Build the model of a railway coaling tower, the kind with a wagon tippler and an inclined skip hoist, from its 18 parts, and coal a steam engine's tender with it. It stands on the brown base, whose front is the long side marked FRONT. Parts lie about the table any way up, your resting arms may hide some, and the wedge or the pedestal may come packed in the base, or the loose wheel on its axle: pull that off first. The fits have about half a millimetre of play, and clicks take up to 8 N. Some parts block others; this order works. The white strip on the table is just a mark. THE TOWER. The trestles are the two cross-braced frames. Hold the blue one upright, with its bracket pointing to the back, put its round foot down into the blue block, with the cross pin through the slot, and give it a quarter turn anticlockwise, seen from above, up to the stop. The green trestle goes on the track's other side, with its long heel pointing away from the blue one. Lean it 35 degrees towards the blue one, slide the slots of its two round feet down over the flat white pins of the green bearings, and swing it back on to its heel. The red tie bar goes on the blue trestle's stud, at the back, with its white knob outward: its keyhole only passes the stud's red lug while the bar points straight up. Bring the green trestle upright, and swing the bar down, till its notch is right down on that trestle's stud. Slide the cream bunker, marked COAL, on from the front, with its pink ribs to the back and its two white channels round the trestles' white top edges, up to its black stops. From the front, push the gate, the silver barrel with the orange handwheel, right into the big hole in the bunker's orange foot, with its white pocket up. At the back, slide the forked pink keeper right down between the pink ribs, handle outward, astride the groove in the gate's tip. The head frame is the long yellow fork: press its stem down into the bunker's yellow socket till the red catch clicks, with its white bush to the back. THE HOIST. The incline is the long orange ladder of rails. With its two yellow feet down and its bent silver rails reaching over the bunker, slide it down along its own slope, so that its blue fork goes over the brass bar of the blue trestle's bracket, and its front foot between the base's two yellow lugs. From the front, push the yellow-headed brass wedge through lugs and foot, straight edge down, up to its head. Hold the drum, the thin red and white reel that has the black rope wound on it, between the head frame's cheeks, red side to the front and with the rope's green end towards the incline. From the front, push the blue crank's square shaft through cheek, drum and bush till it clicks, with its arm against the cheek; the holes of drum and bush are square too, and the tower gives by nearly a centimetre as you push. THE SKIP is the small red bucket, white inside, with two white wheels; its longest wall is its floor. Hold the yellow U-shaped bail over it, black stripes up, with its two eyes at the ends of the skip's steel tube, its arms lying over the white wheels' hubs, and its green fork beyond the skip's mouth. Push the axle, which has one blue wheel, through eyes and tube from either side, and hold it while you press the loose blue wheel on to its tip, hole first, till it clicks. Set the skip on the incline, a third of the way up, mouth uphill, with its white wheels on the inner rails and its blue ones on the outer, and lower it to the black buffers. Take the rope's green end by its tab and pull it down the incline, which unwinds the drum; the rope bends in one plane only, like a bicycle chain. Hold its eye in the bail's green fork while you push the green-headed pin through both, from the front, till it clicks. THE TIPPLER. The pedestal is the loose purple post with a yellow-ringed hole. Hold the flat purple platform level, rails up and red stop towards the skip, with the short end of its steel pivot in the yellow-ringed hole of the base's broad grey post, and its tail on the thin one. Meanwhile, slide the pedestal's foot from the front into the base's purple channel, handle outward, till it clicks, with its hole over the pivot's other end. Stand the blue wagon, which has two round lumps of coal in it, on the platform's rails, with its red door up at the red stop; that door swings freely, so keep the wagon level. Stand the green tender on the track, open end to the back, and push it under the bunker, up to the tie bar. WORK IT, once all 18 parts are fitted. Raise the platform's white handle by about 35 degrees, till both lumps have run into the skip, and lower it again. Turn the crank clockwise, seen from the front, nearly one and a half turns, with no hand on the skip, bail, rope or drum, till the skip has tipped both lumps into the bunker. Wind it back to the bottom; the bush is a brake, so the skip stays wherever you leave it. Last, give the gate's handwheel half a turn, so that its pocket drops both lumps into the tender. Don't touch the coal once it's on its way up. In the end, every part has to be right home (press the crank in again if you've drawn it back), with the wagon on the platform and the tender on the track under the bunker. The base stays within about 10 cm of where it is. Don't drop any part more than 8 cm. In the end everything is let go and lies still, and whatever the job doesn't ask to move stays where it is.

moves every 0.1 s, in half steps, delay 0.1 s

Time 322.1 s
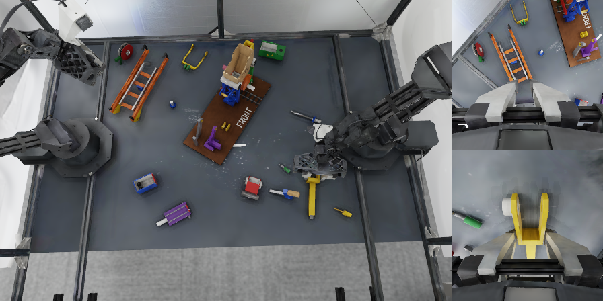C573 R562743298497597475599500489038 L414672358537587534568500426019

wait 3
R498474499 L509494525509500500500
R500450500 L520490550518500501500
R496426495 L525486569525500500500
R492416493497498501490 L525480574530502500500
R491414491 L526474576531500499500
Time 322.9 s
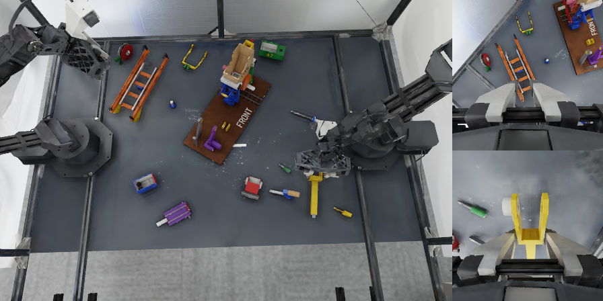C573 R562732297498597475599499489038 L418671367537582543566509426019

R491436492 L517478555523500499500
R482438504503496504490 L517476555523500499500
R475432511507494504490 L519474564527502501500
R467422518510494506490 L523472573531504501500
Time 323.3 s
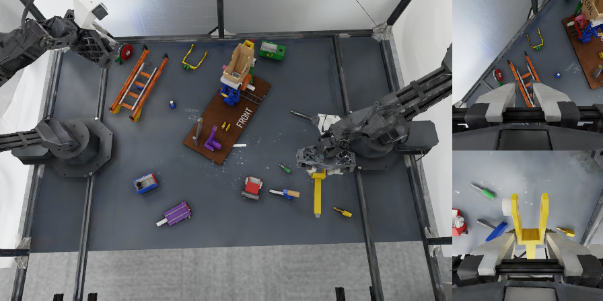C573 R561721298499597477600499492038 L422669377537576553565519426019

R473444515508496507490 L516474553523502499500
R464452523512496507490 L517474548522502498500
R451452534518494505490 L519472552525504500500
R440446542521496507490 L522470563530506500500
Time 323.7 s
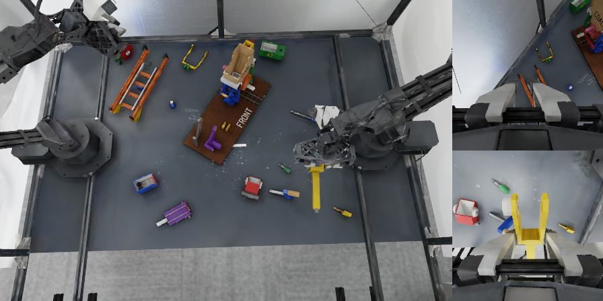C573 R555712301497599485600503496038 L427667386538569561562530428019

R455462535516496504490 L517474548522504501500
R454464536518496505490 L516474546522504501500
R448464544521494503490 L519472547526506503500
R438458550525494505490 L524468555530508500500
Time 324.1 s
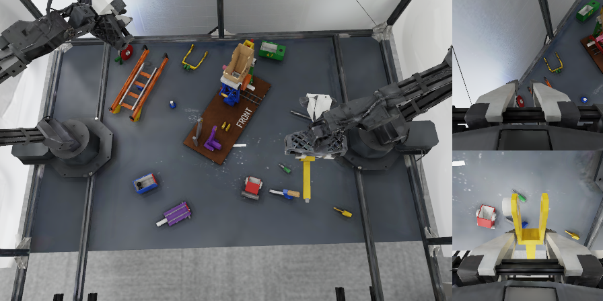C573 R547705308495600496600505500038 L431666394540562568558540429019

R452470540519496504490 L515470543523504499500
R453470543519496504490 L517472539522506501500
R448466549521496503490 L522472542524508502500
R438460557525496505490 L526468547527510501500
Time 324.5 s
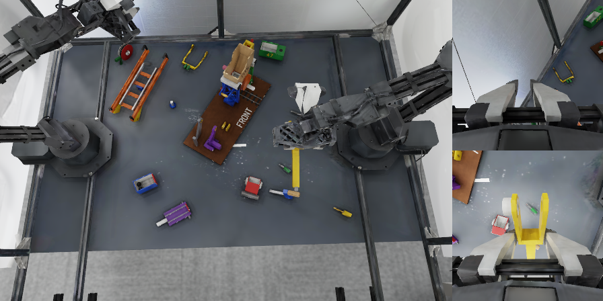C573 R539700315494599509600505503038 L436664400543554573553550432019

R454470545519498504490 L516470537521506500500
R456468546519498504490 L518470533522508501500
R452464553522498501490 L523474536524510502500
R444458563527500501490 L529470539527512501500
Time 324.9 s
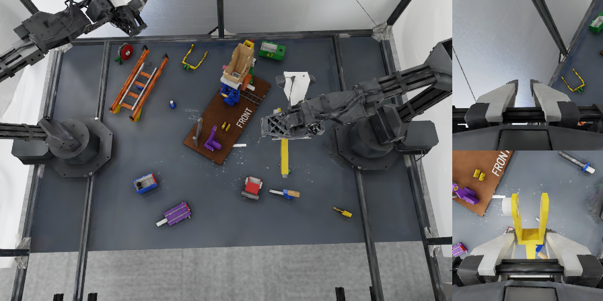C573 R532696323494598521600505506038 L441662406547546575548559434019

R457468549520500502490 L517472530521508500500
R460466551520500502490 L518474529521508500500
R456460558524502502490 L523474529523512499500
R450454568527504501490 L529474530525514500500
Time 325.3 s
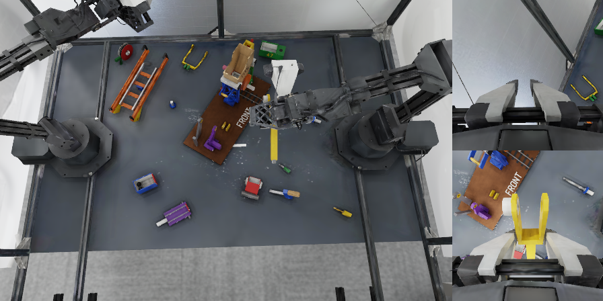C573 R524691331495594534600503506038 L446662411552539576541567438019

R464464553520502502490 L519474524521510500500
R467462555521502500490 L521476521521510500500
R464454560525504500490 L525476521521512500500
R458448571528506499490 L530478524522516501500
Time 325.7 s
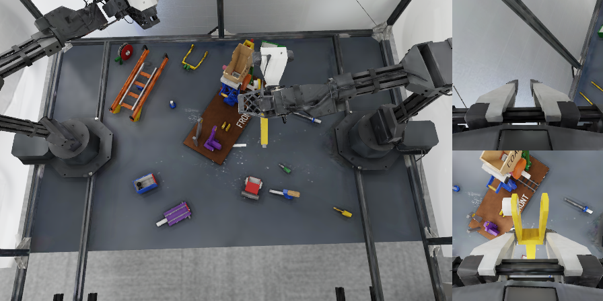C573 R518685340497589546600501505038 L451661414558532575534575443019

R471458557521504500490 L519478520517510498500
R474456559521506500490 L518480517517512498500
R471450564525508500490 L526480515521514500500
R470442575530510500490 L532482516523516499500
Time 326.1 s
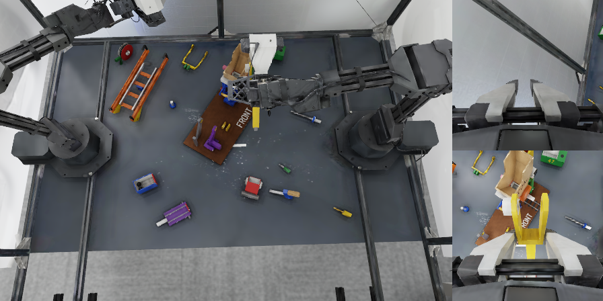C573 R513680349500582558600499502038 L457662416565527571525581446019

R480456556521508500490 L521480512516510495500
R483452555521510500490 L519482511514510492500
R483446564526512499490 L525488509515514494500
R482440570529512498490 L529488509518518496500
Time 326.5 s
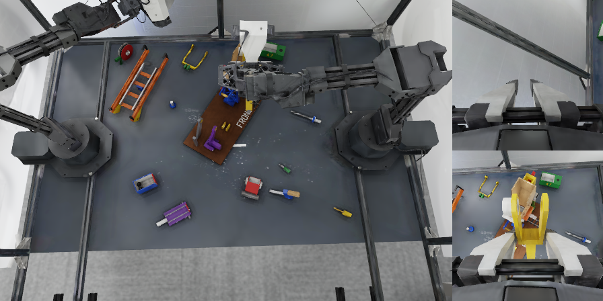C573 R509674357504575566600497497038 L462664417571523567519585451019

R485434576529516498490 L529492505520520497500
R489432577531520499490 L533494502520524497500
R496438569528518499490 L529492502517522498500
R500436569529520498490 L529496498517524498500
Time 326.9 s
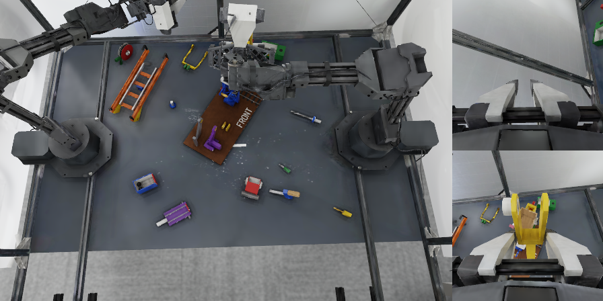C573 R506666369514561578599494486038 L470668416581517556509591459019

R503432573531524497490 L532502493520528497500
R506440558524520498490 L522496494515522497500
R512442557526522499490 L522502489515524497500
R517436560529528498490 L524508486516530495500
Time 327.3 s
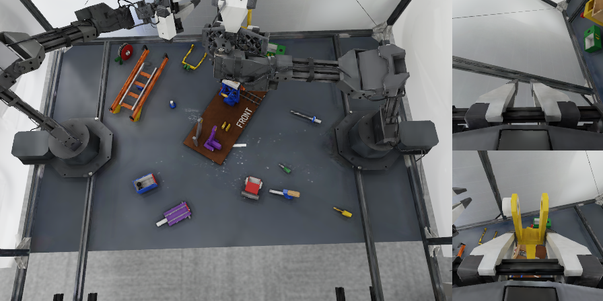C573 R505658379526548584596493474038 L477672414589515543501594465019

R524434564533534498490 L527518476516536495500
R529434562533536498490 L525520472516538495500
R531474552528532499490 L519522467515540494500
R530510537522526501490 L512522466513538493500
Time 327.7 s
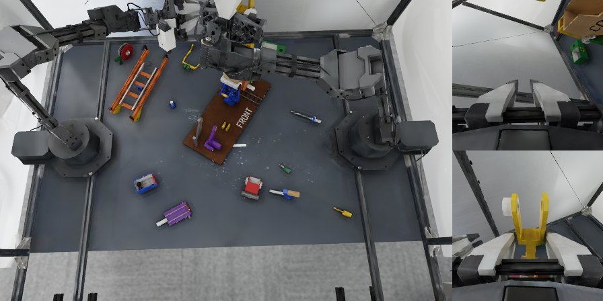C573 R508653388544532584589496455038 L483681407597512520494596473019

R521514523515518502490 L505506480508524493500
R516518513509508500490 L499500486506520494500
R511520509506504501490 L497498485506518494500
R509520508 L494500485506518494500
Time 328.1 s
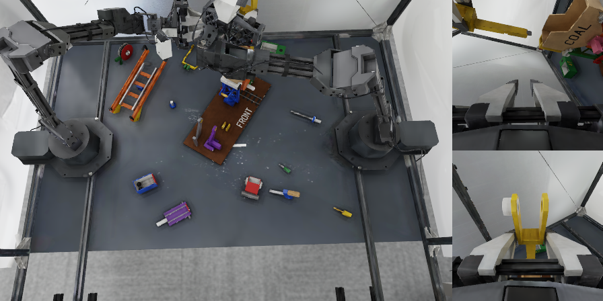C573 R509658390550527582586498449038 L484686402599511505491597477019

R509512508 L494496490506514494500
R509504508 L496488495504508493500
R512494507 L494486499504506493500
R509488508 L494486499503506495500
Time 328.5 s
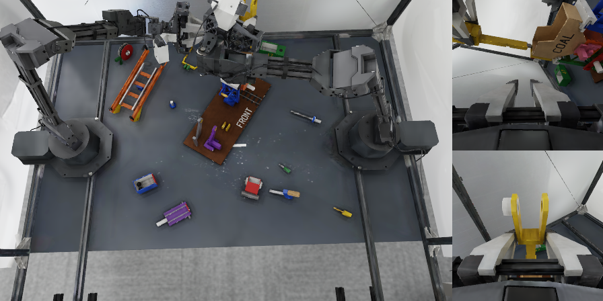C573 R509663390550527582586498449038 L484690398599509494490597479019

R509482508 L494488499503506495500
R512480507 L494486499503506495500
R512480507 L493488501503506495500
R509482508 L492484502503504495500
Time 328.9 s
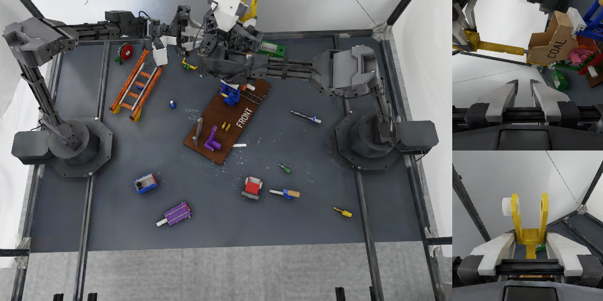C573 R509664390550527582586497449038 L484692396599509488489597479019

R509482508 L492480507503500495500
R509482505 L494476510503498495500
R508484502 L495476513503496495500
R503490499 L495476513505496496500
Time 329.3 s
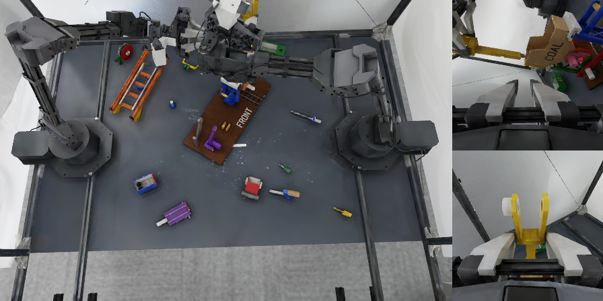C573 R510662391550527582586499448038 L484692395599508486489597479019

R503494499 L493478512503496495500
L494478510503496495500
L496480507
L499484502
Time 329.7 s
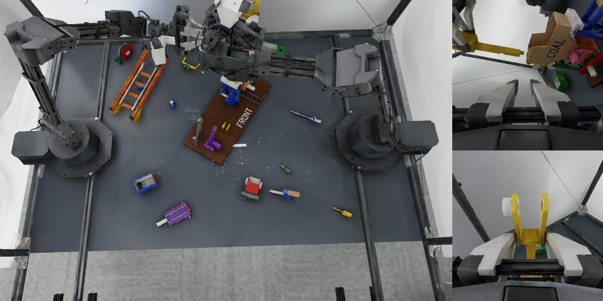C573 R511661391550527582586499448038 L483691397599507488491597480019

L500488500
L500492500
L500496500
hold
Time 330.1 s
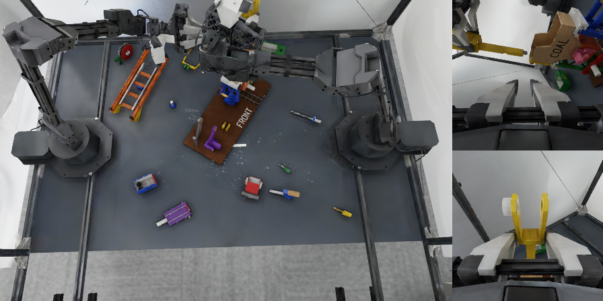C573 R511661391550527582586499448038 L483690397599506488491598480019

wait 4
R498508499
R497514501502502501490
R498512499
R498510499
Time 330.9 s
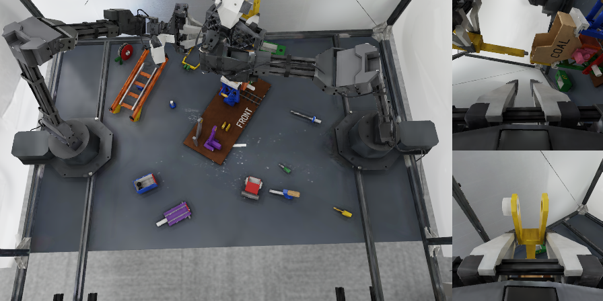C573 R511662391550526582585501448038 L483689397599506488492598480019

R497510501
R497510501
R497510501
R497510501
R496508500
R497506501
R497508501
R497506501
R497506501
R498504499
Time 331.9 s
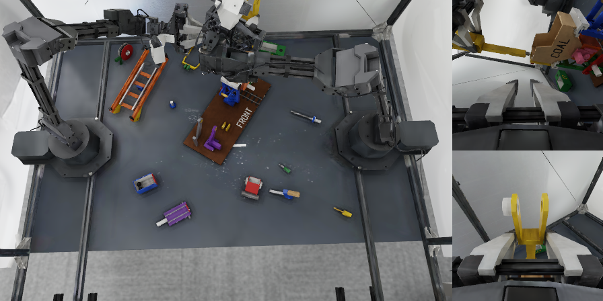C573 R511663391550526582585501448038 L483689397599506488492598480019

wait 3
R499502502
R500502500500502500490
hold
hold
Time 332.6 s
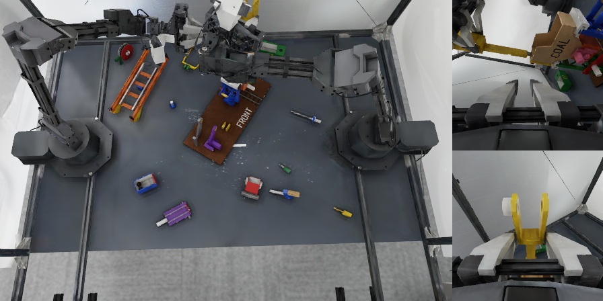C573 R510664391551526582585500447038 L483689397599506488492598480019

hold
hold
hold
hold
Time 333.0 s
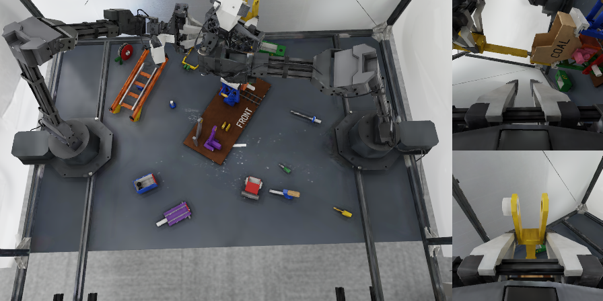C573 R510663391551526582585500447038 L483689397599506488492598480019

hold
hold
hold
R498502499500502500490
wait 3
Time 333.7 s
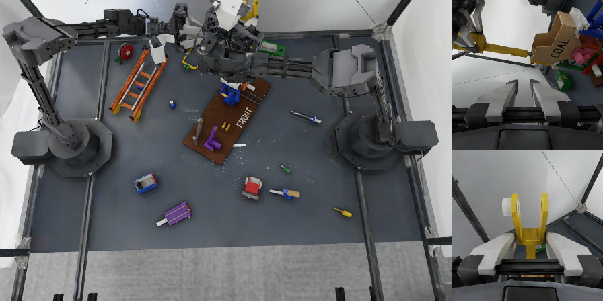C573 R510663391552526581584500446038 L483689397599506488492598480019

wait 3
R500502500
R500504500500502500490
R498502499
R500506500
R500506500
R498506499
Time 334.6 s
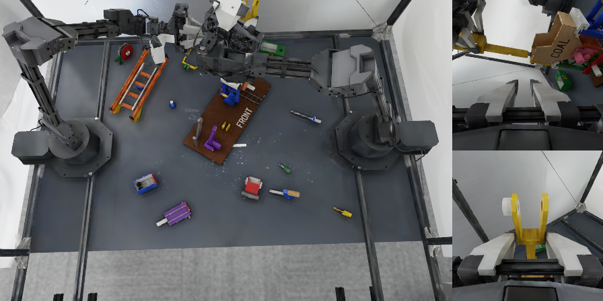C573 R510664391552526581584501446038 L483689397599506488492598480019

R498508499
R498510499
R499510497
R499512497
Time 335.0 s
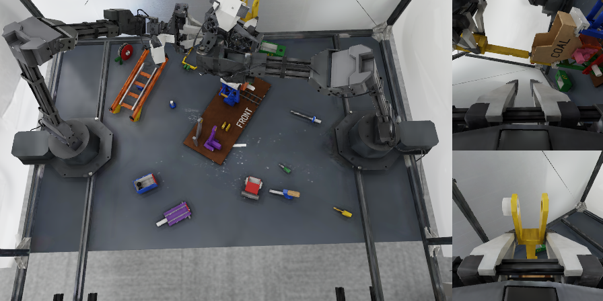C573 R510665391553526581584501445038 L483689397599506488492598480019

R499512497
R499514497
R499514497
R498514499
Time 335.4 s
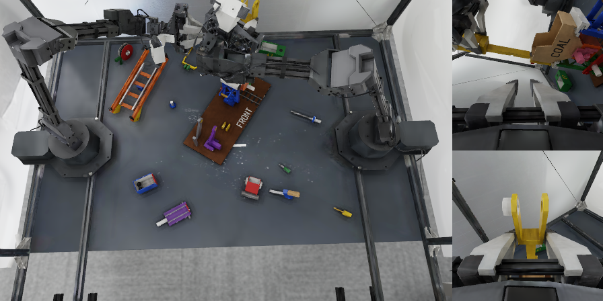C573 R510665391553527581583502445038 L483689397599506488492598480019

R498516499
R499516497
R499516497
R499518497
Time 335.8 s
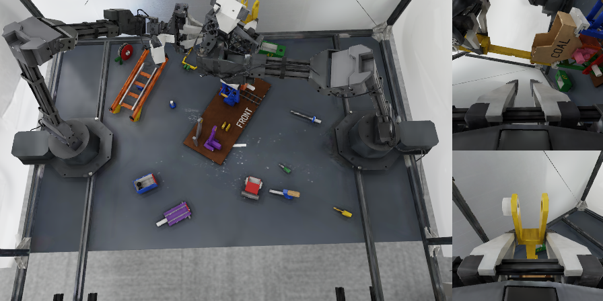C573 R510666391553526581583502445038 L483689397599506488492598480019

R500500500500500500490
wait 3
R500506500
R501508503
R502508501
R504506500
R504506497
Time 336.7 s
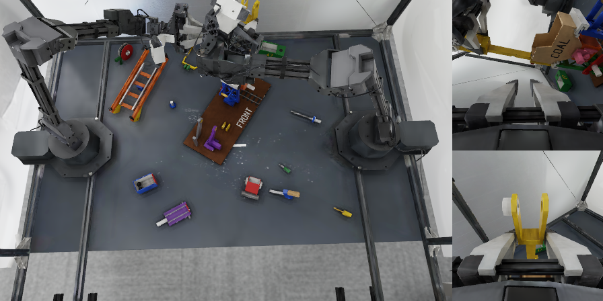C573 R510666391553526581583503445038 L483689397599506488492598480019

R502508497
R500506496
R498506495
R497506496
R495506497
R496506500
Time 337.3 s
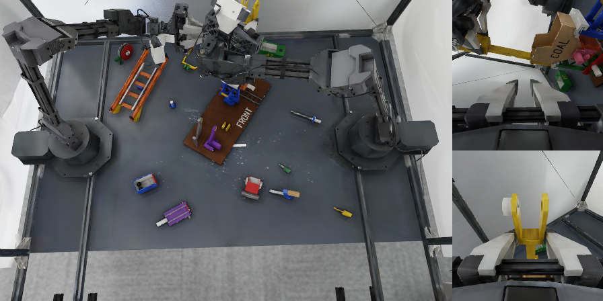C573 R510666391553526581583503445038 L483689397599506488492598480019

R495508502
R496506503
R498508503
R501506503
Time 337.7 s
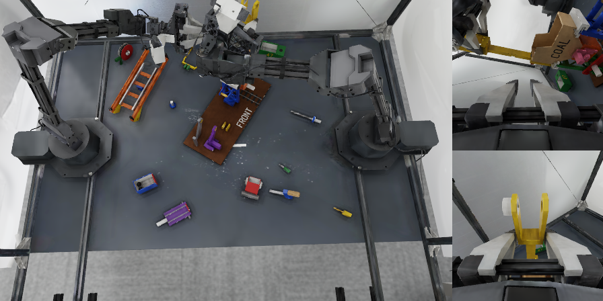C573 R510666391553525581583504444038 L483689397599506488492598480019

R501506503
R502506501
R503508499
R501506498
R501506498
R501508498
R501506498
R501506498
R501506498
R498508499
R500508500
R500506500
R501506498
R501508498
R500510500
R501512498
R500514500
R501516498
R499516497
R498516499
R498514499
R498514499
R498516499
R498516499
R498516499
R498516499
R498516499
R499512497
R498510495
R498510495
R500510496
R498510495
R498510495
R498510495
R500510496
R500510496
R500510496
R498510495
R499506493
R499504490498498499490
R499506493
R499504493
R499506493
R499506493
R499506493
R500504496
R499506493
R499504493
R499502493
R500500491
R499500493
R499500493
R499500493
R499500493
R498500492
R499500493
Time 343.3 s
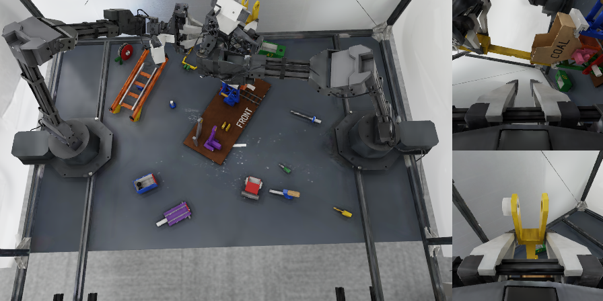C573 R510666391553525581583504444038 L483689397599506488492598480019

hold
hold
hold
hold
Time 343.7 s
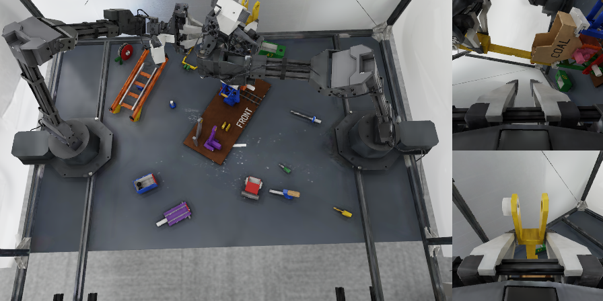C573 R511666390553525581583503445038 L483689397599506488492598480019

hold
R499502497
R500504500
R500506500
R500508500
R500510500
R497512501
R499516502
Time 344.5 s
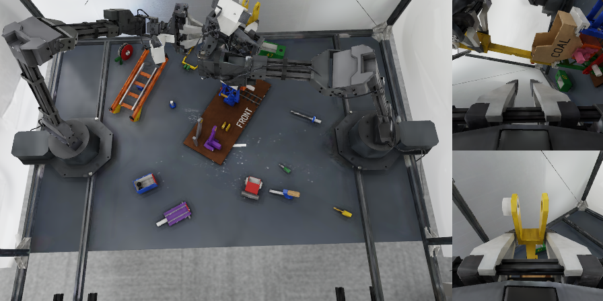C573 R511666390552525581583504445038 L483689397599506488492598480019

R497518501
R497520501
R497522501
R496526503
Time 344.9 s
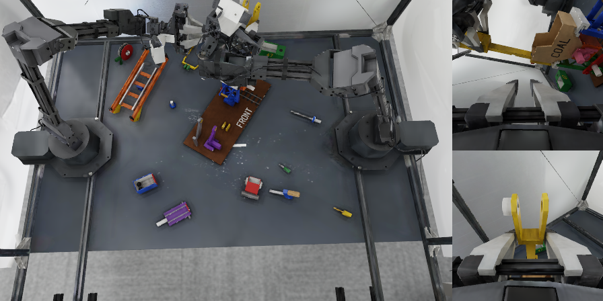C573 R511666390552525581583506445038 L483689397599506488492598480019

R496526503
R495530502
R500500500500500500490
hold
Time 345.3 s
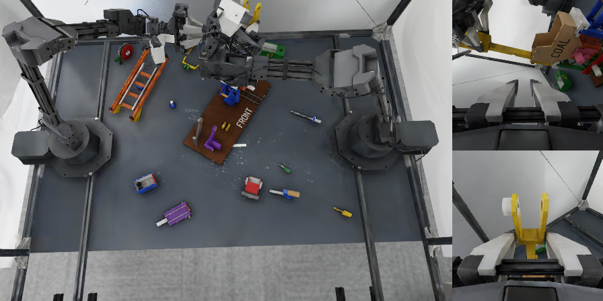C573 R511666390552525582583506445038 L483689397599506488492598480019

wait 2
R499504502
R499508502
R502508501
R503506499
R501506498
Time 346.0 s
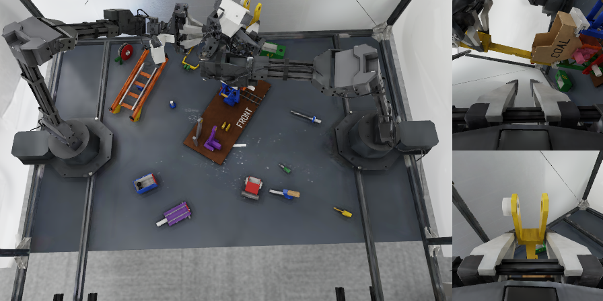C573 R511666390552525582583507445038 L483689397599506488492598480019

R501506498
R497508498
R497504498
R494502499
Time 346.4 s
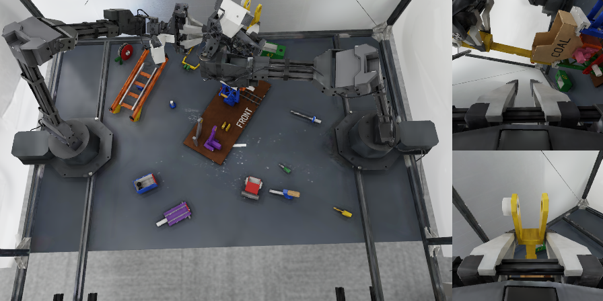C573 R512667390552526582583506445038 L483689397599506488492598480019

R493502501
R492502502
R493502505
R494502506
R494502506
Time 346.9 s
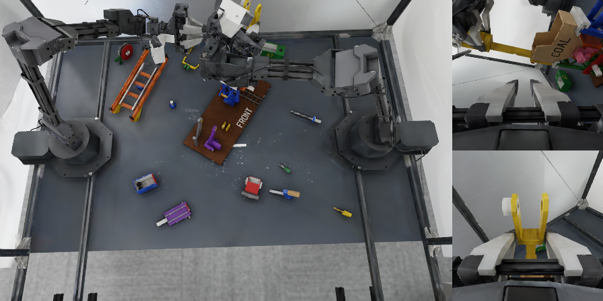C573 R511667390552526581583506445038 L483689397599506488492598480019

R496500507
R499502506
R499502506
R498502503
R498502503
R496502503
R496502503
R496502503
R496502503
R496502503
R496502503
R496500503
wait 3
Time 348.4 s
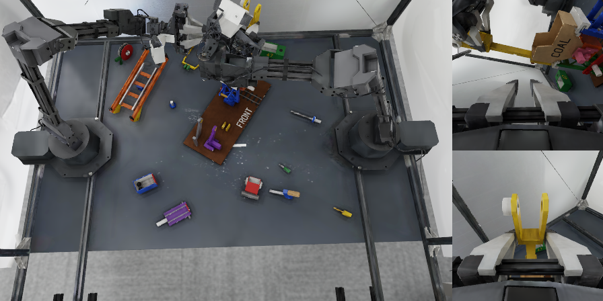C573 R511667390552525582583505445038 L483689397599506488492598480019

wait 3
R499504502
R502504501
R499506502
R500508500
R502508501
R500510500
R501510503
R502510501
R502510501
R500510500
R502510501
R500510500
R500500500
hold
R502498501
R502498501
R502498501
R503498502
R505496503
R503496502
R503496502
R505496503
R504496500
R503496502
R503496502
R503496502
R503496502
R503496502
R504498500
R503498499
